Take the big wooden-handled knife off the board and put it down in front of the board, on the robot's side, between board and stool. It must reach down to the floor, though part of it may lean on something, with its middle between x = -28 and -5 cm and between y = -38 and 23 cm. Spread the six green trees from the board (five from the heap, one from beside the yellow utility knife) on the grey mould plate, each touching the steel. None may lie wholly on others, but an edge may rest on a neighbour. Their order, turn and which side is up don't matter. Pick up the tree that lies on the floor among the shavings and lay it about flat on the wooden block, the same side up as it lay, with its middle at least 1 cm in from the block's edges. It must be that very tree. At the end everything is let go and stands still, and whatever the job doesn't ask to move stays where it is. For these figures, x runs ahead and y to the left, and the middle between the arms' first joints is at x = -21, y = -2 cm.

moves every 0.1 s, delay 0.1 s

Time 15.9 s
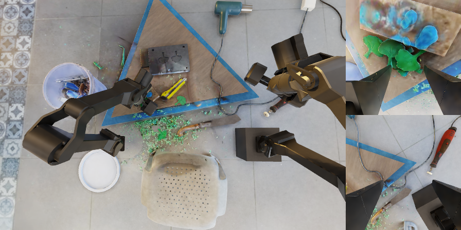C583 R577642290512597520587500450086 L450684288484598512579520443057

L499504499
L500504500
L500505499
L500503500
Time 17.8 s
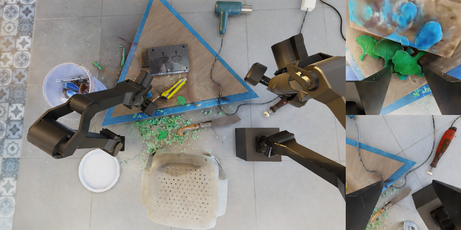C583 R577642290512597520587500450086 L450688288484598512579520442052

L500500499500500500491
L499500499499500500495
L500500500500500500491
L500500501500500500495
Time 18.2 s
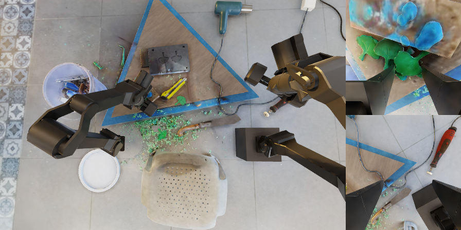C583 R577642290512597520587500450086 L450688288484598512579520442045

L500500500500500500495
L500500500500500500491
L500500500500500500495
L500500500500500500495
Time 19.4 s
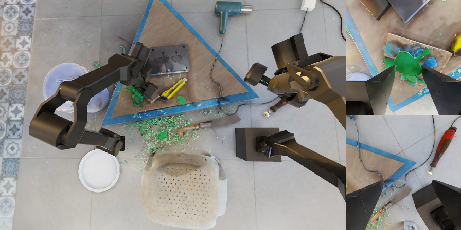C583 R577642290512597520587500450086 L455675307490599508581512442043

L521499566497500496500
L521498567497500495500
L520501560498500496500
L518503554498500497500
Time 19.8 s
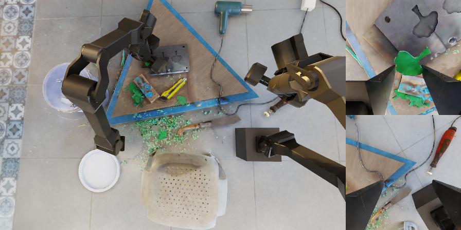C583 R577642290512597520587500450086 L463676333496600503581505442043

L510511532498500498500
L504518514
L501514503
L500505501
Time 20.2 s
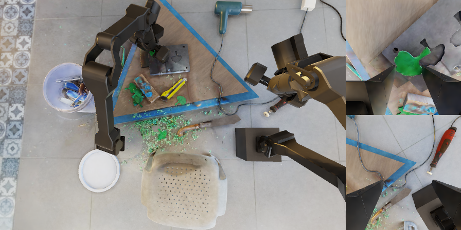C583 R577642290512597520587500450086 L467681344498600500581501442043

hold
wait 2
L500500502499500499500
L499500504
L499501505
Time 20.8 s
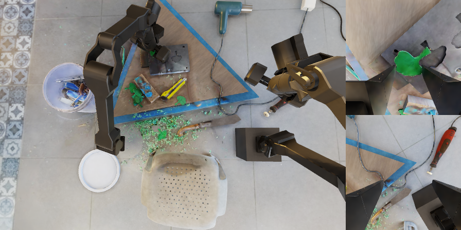C583 R577642290512597520587500450086 L467681345499600500581501442043

L499503502
L500504501
L500504500
L500504500
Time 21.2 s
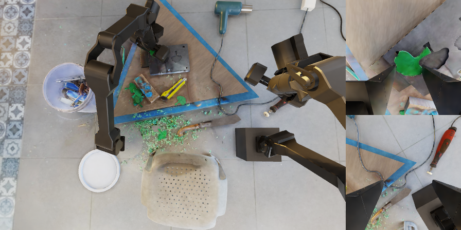C583 R577642290512597520587500450086 L467682345499600500582500442043

L500504499
L500504499
L500504500
L500504500
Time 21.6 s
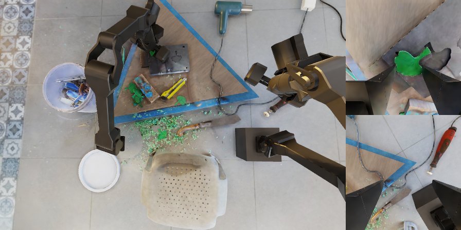C583 R577642290512597520587500450086 L467684345499600500582500442043

L500504500
L500503499
L500503499
L500503500
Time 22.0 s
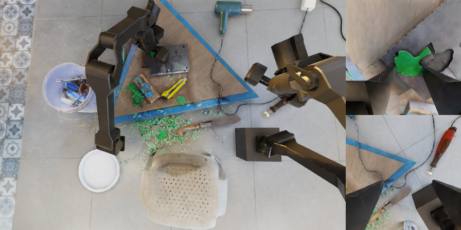C583 R577642290512597520587500450086 L467685345499600500581500442043

L500503500
L500500500
hold
L500499500
hold
L500500500500500500514
L500500500500500500514
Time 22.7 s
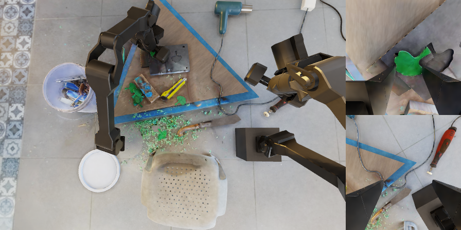C583 R577642290512597520587500450086 L467685345499600500581500442046

L499487498500501500508
L498475495
L490477479500503499464
L481485462500504499464
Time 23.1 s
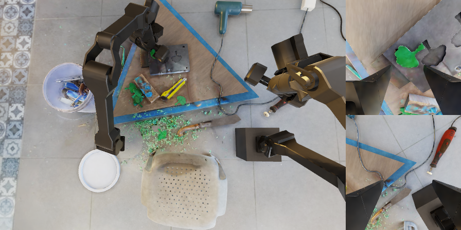C583 R577642290512597520587500450086 L466679343500600500581500441049

L475496449499505499479
L474499445499504499500
L473502443499504499505
L473502443500505499500
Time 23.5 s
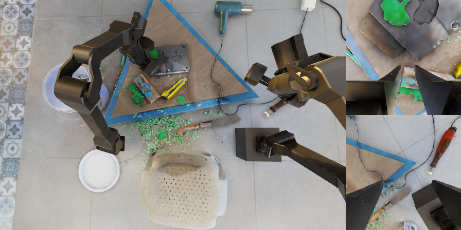C583 R577642290512597520587500450086 L456676323501600498577498436022

L473502443499505500500
L474502443499505500500
L478509453500504499500
L482518462500504499500
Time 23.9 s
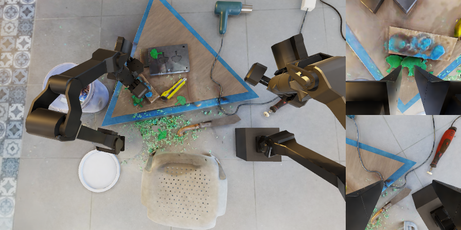C583 R577642290512597520586500450086 L446676301502600497572497431020

L491522480
L497523493
L500514500
L500505500
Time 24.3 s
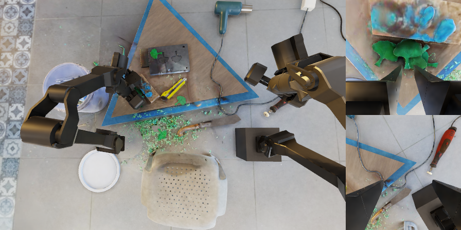C583 R577642290512597520586500450086 L443684294503600498570497429020

hold
hold
hold
hold
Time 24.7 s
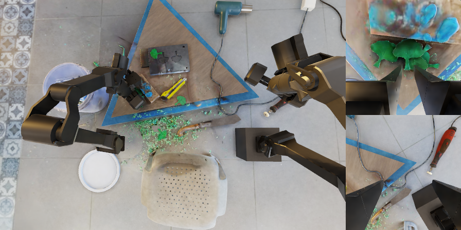C583 R577642290512597520586500450086 L442685294503600498570496429020

L500502500
L500504500499499500500
L499504500498498500500
L499503500
L500503500
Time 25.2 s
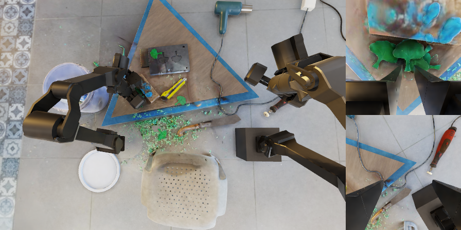C583 R577642290512597520586500450086 L442686294503600496571495430020

L500503499
L500503500
L500502500
L500502499
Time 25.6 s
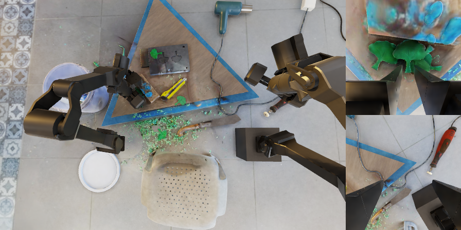C583 R577642290512597520586500450086 L442687294503600496571495430020

L500503499
L500503499
L500500500
L500500500
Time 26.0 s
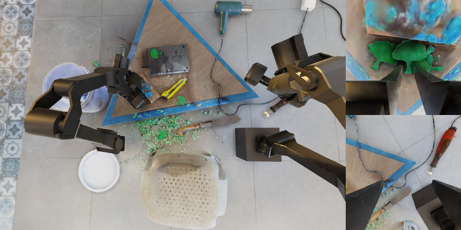C583 R577642290512597520586500450086 L442688294503600496571495430020

L500499500
hold
hold
L500500500501500500495
L500500500501500500495
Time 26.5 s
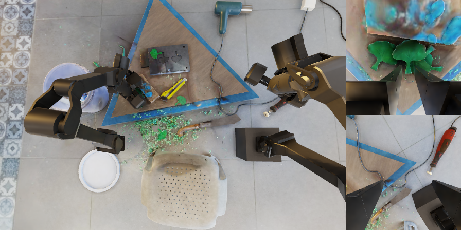C583 R577642290512597520586500450086 L442688294503600496571495430019

L500501499500500500491
L500501500500500500494
L500500500500500500495
L500500500500500500495
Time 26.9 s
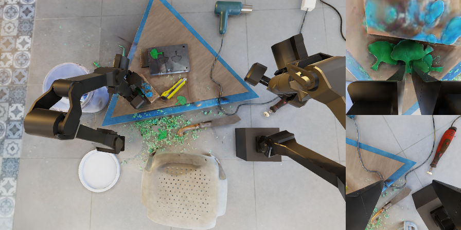C583 R577642290512597520586500450086 L442688294503600497571495430008

L500500500500500500495
L500500500500500500495
L500500500500500500506
hold
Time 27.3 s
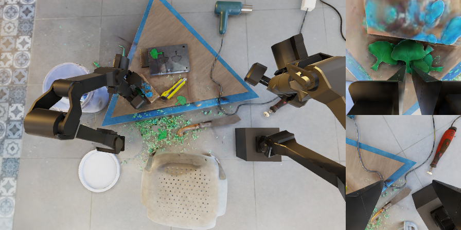C583 R577642290512597520586500450086 L442688294503600497571495430007

L496487497499496500500
L492473494499491501500
L502466505500483501500
L515466517500478502500
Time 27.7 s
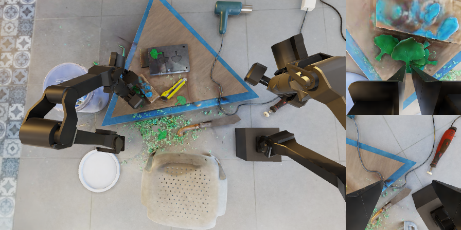C583 R577642290512597520586500450086 L441681293503600496577495437007

L533478537501474501500
L543492547501473501500
L548499552501473501500
L548498553501473502500
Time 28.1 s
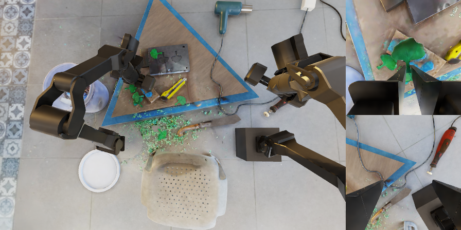C583 R577642290512597520586500450086 L454675308502600498595498468007

L543505546501474502500
L537512540502474501500
L521521522501482500500
L508524509501490500500
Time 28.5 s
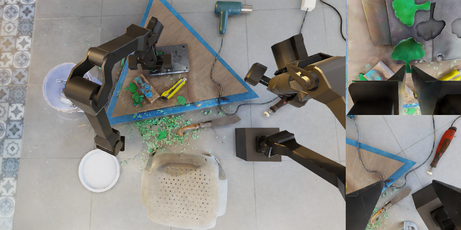C583 R577642290512597520586500450086 L469678324499600499600501503007

L500516501500497501500
L500505500
hold
hold
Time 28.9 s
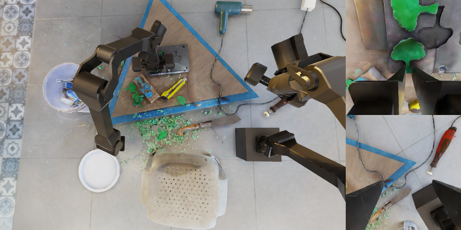C583 R577642290512597520586500450086 L470684326498600499600502508007

hold
hold
L500499501500500499514
L500499500500500500514
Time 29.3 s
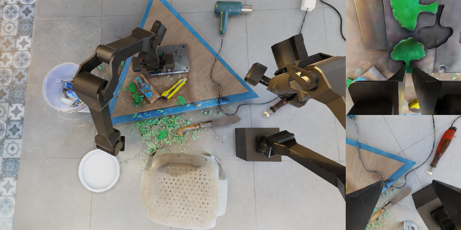C583 R577642290512597520586500450086 L470684326498600499600502508009

L498488498500507500508
L496477498500515500500
L477480488500530500500
L458489477500542500500
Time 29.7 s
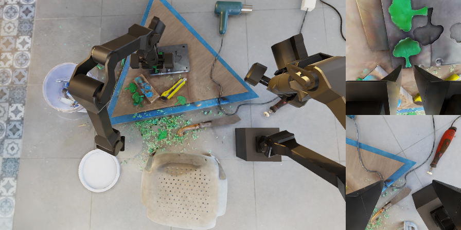C583 R577642290512597520586500450086 L468678325499600500600501493020

L446497470501548501500
L444499469501549501500
L443502468500549501500
L444503468500548501500
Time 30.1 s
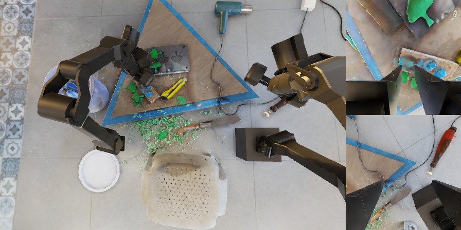C583 R577642290512597520586500450086 L448676313499600500575501434020

L459514476500545501500
L474525484500542501500
L488527493500527500500
L495526497500513500500
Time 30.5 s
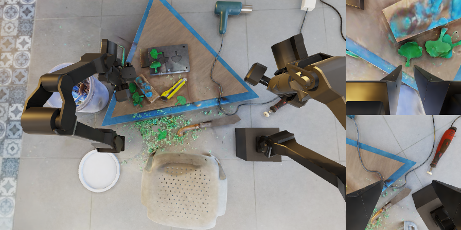C583 R577642290512597520586500450086 L434682305500600501525501403020

L500515499500503500500
L501506499
hold
hold
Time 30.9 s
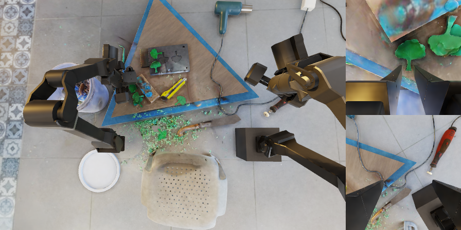C583 R577642290512597520586500450086 L433687304500600501519501402020

hold
hold
L499502499
L499504498
L500504498499499500500
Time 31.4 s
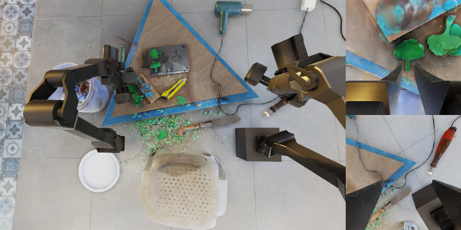C583 R577642290512597520586500450086 L433687304500600501519501402020

L500504499
L500503500
L500503500
L500503499
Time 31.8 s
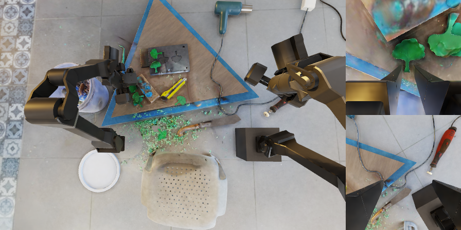C583 R577642290512597520586500450086 L433689303500600500519500402020

L500502500
L500502500
L500502500
L500500500
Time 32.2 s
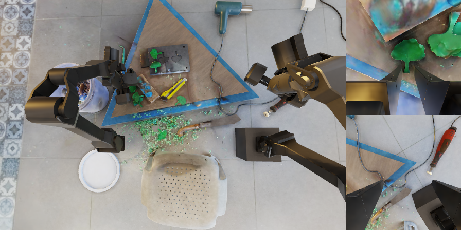C583 R577642290512597520586500450086 L433689303500600500519500402020

L500500500
L500499501
L500498500
hold
L500499500501500500495
L500500501501500500495
L500501500500500500491
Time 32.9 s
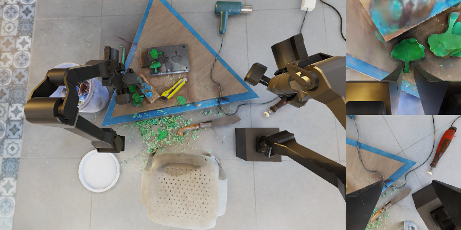C583 R577642290512597520586500450086 L433689303500600500519500402015

L500500500500500500494
L500500500500500500495
L500500500500500500495
L500485500500497500495
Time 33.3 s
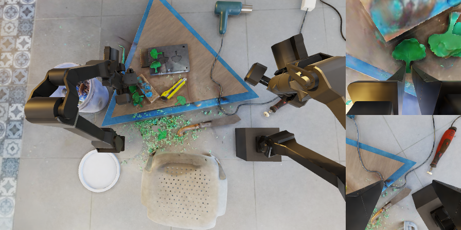C583 R577642290512597520586500450086 L433689303500600500519500402008

L500472499500493500495
L506464505500483500506
L514464509499475499500
L532476525501469499500
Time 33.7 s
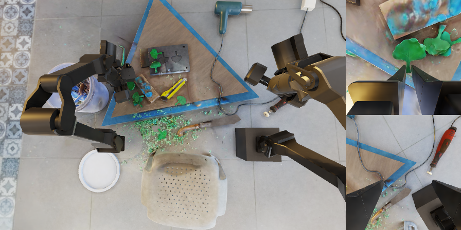C583 R577642290512597520586500450086 L434679305500600500534500406007

L545490534500467500500
L553498540500467500500
L553499540500467499500
L553499540500466499500
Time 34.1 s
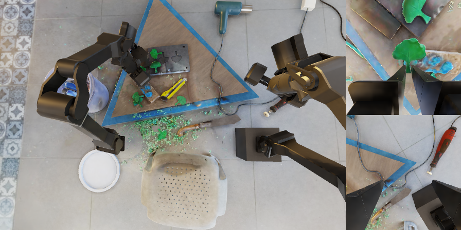C583 R577642290512597520586500450086 L452675318499600500572501431007

L553499541500466499500
L553499540500466499500
L553499540500467499500
L545507534500468500500
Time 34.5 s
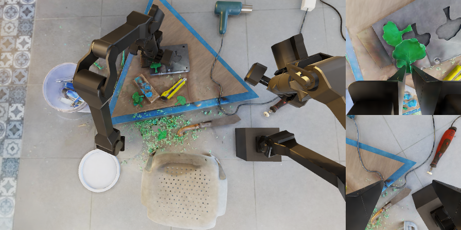C583 R577642290512597520586500450086 L473675335499600500596501471007

L537515527500469500500
L519522515500479500500
L507523506500489499500
L501514500499497500500
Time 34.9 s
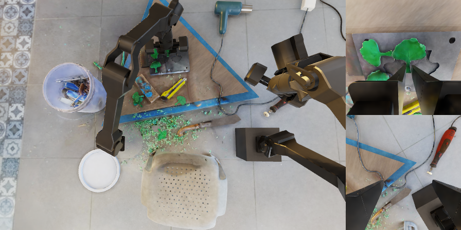C583 R577642290512597520586500450086 L485681344498600500600502506007

L501505500
L501500501
hold
hold
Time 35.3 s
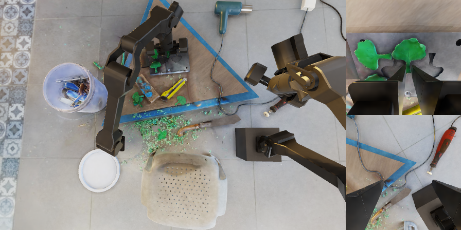C583 R577642290512597520586500450086 L485684344498600499600502508007

hold
hold
L500500499500500500514
L500499500500500500513
L497487497500495499508
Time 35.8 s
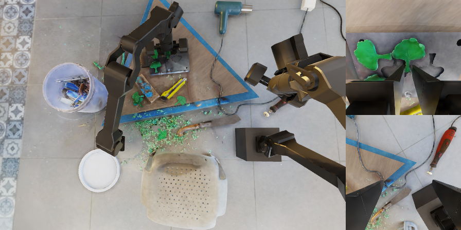C583 R577642290512597520586500450086 L485684344498600499600502508018

L495474495501491499500
L480479477500485500536
L468490461500480500536
L459499450500477500523
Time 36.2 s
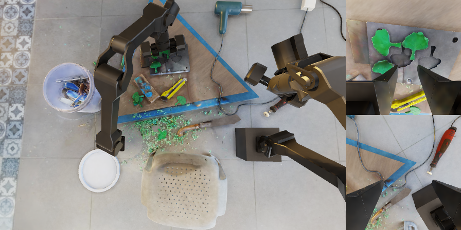C583 R577642290512597520586500450086 L480676338499600499597502522045

L457501449500477499500
L457501449500477499500
L457502449500477499500
L457502448500477500500
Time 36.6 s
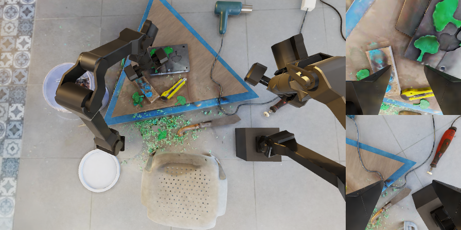C583 R577642290512597520586500450086 L462676317499600499585501552057

L457502448500477500500
L463506455500479500500
L469511463500481499500
L483518479500488499500
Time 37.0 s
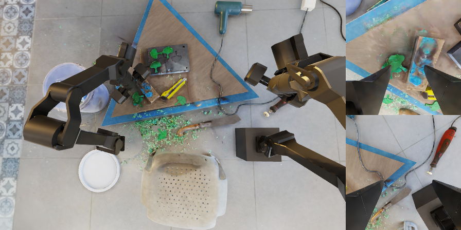C583 R577642290512597520586500450086 L446677298499600499565501576057

L493522492500493500500
L500514499
L500505499
hold
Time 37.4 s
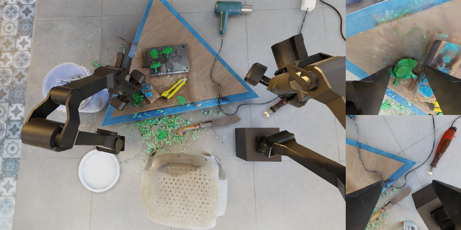C583 R577642290512597520586500450086 L443683295500600500558500581057

hold
hold
hold
L499502500
L499504500
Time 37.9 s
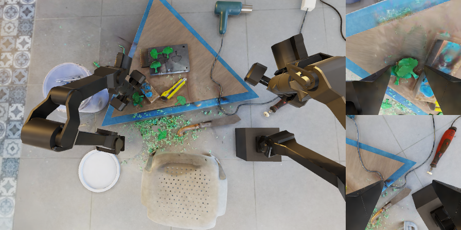C583 R577642290512597520586500450086 L443683294500600500558500582057

L500505500
L500504500
L500504500
L500505500
